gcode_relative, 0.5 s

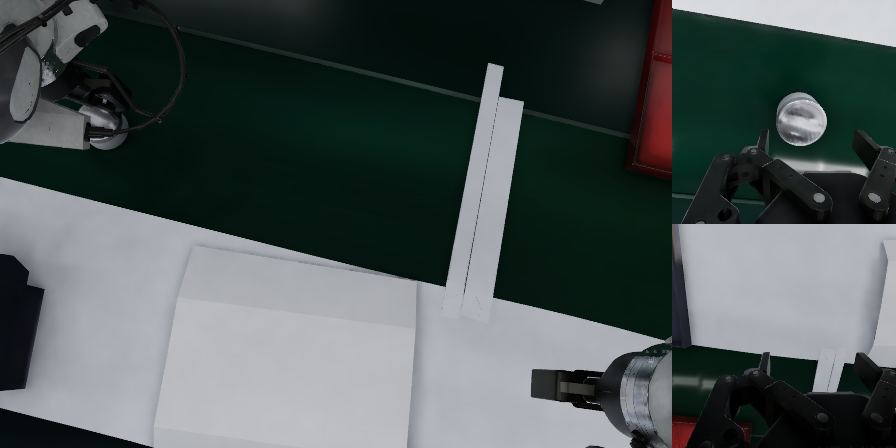R 382 -277 201, 0 0 -100, -13 99 0, 88. L 587 394 69, 0 2 -100, -14 99 1, 88. Camera 346 -15 898, 20 5 -98, 24 -97 0

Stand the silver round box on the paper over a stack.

T1 G91 G1 X0.7 Y-0.7 Z0.8
T2 G91 G1 X-0.2 Y-0.4 Z-0.8 A0.0 B0.0 C0.0 S88.1
